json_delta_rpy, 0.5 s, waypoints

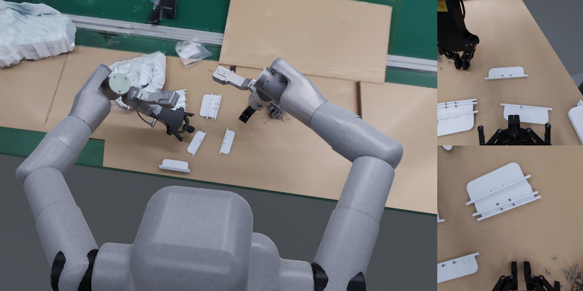R 506 -76 13, 9 23 -97, 88 -47 -3, 10. L 436 86 36, -22 -80 -55, -96 27 0, 0. Camera -15 -25 1175, 34 2 -94, 7 -100 0

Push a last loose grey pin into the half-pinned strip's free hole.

{"right": {"position": {"x": 3.6, "y": -0.4, "z": 4.2}, "rotation": {"roll": -10.1, "pitch": 3.9, "yaw": 31.9}, "grip": 0.15}, "left": {"position": {"x": 1.5, "y": 3.3, "z": -1.4}, "rotation": {"roll": 0.9, "pitch": -0.3, "yaw": -0.1}}}
